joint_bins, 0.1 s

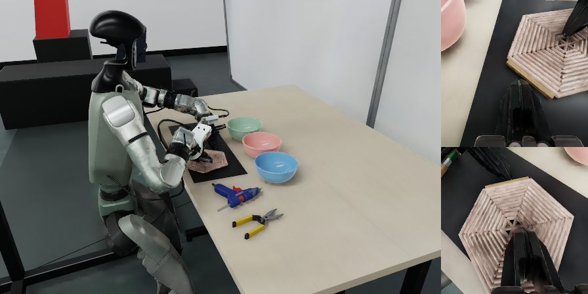R joints -32 -35 35 -33 73 62 -36, 247 -3 23, 52 50 -69, 67 -74 -2, 0. L joints -44 52 -43 17 -28 6 -56, 304 76 13, 15 -78 -60, -99 -16 -4, 0. Camera 7 -1029 628, 24 85 -47, 96 -28 -1

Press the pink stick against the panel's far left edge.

128 128 128 128 128 128 128 0 126 127 128 134 128 125 125 0
